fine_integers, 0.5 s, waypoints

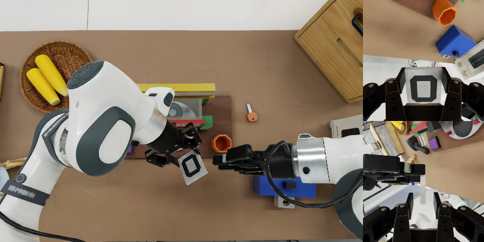R 455 -77 301, -4 86 -50, -40 -48 -79, 34. L 470 2 252, -40 -48 -78, 50 -83 25, 60. Camera 484 11 870, 13 1 -99, -1 -100 -1
45529,-7677,30122,-20721,4015,2886,3391,46952,167,25190,25723,5982,-7390,5994

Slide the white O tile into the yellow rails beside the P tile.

45169,-928,26089,-20658,3936,2886,3413,46957,185,25187,25723,5982,-7390,2016
